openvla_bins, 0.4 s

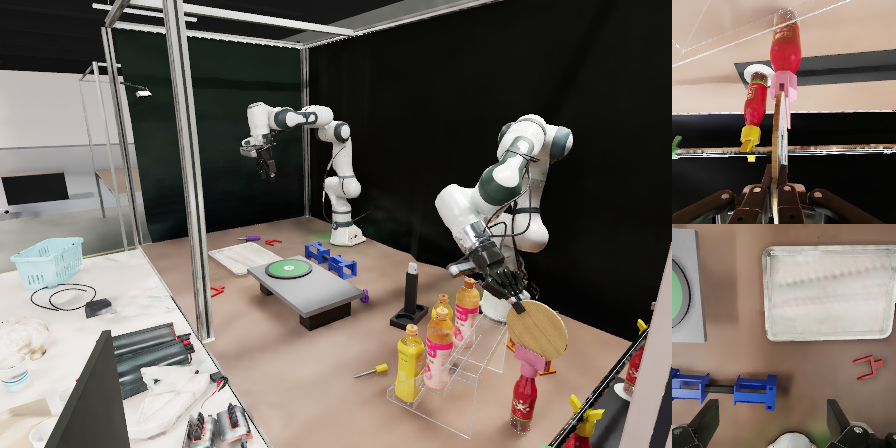R -328 -214 1825, 10 91 39, -61 -25 75, 87. L 437 197 896, 39 81 -43, 84 -12 53, 6. Camera 755, 0 -96 -28

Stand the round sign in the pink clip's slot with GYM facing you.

128 128 128 128 128 128 254 128 133 129 128 128 128 0
